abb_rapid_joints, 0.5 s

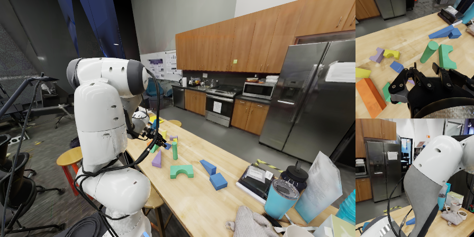R joints 7 10 27 -138 -63 125 -47, 456 150 130, 36 -55 -75, -79 -61 7, 56. Camera -103 -315 688, 77 47 -44, 50 -86 -5
MoveAbsJ [6.7,9.5,27.2,-138.0,-62.7,125.5,-47.4], vmax, fine, tool0;
g_MoveTo 55.9;

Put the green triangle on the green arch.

MoveAbsJ [2.6,9.5,28.6,-136.6,-52.7,139.2,-77.3], vmax, fine, tool0;
g_MoveTo 55.6;
